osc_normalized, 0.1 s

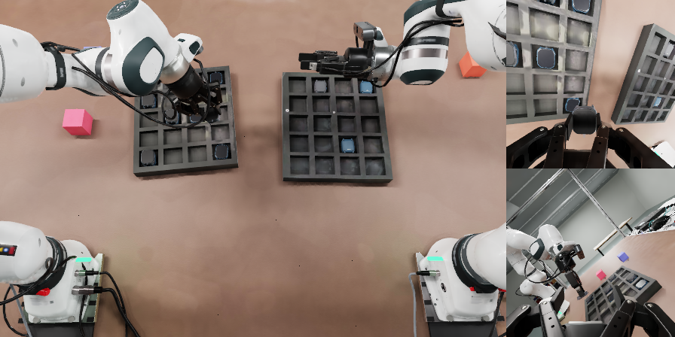R 488 -112 253, 6 100 0, 76 -5 -64, 78. L 382 123 174, -13 -38 -92, 21 -91 35, 38. Camera -91 3 1028, 34 1 -94, 0 -100 -1

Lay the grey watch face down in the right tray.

[0.000, 0.000, 0.000, 0.000, 0.000, 0.000, -0.75, 0.076, -0.004, 0.056, -0.163, 0.058, 0.049, 0.98]
